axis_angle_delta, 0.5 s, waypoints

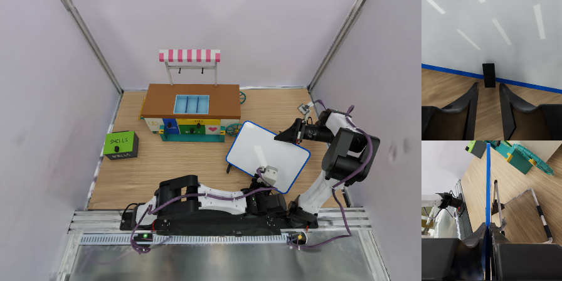R 299 -256 176, 31 94 -14, 54 -30 -79, 6. L 141 -184 47, 80 -33 -51, -38 -93 0, 26. Camera -116 13 863, 51 2 -86, -1 -100 -2

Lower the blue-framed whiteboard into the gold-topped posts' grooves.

right position: 0.0 0.0 0.0; rotation: 0.35 0.94 -0.06 0.1; gripper: 0.0
left position: 0.5 -0.1 -1.4; rotation: -0.38 -0.02 0.93 0.5
